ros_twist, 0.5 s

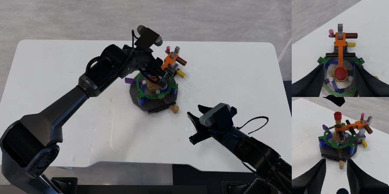R 224 -133 230, 68 50 -53, 59 -81 0, 31. L 396 -6 240, 51 -39 -76, -61 -79 0, 44. Camera 2 1 852, 40 2 -92, 2 -100 -1

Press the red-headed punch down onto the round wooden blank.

right_twist: {linear: {x: 0.000, y: 0.000, z: 0.000}, angular: {x: 0.00, y: 0.00, z: 0.00}}
right_gripper: {position: 0.031}
left_twist: {linear: {x: -0.041, y: 0.036, z: 0.078}, angular: {x: -0.01, y: 0.00, z: 0.01}}
left_gripper: {position: 0.100}
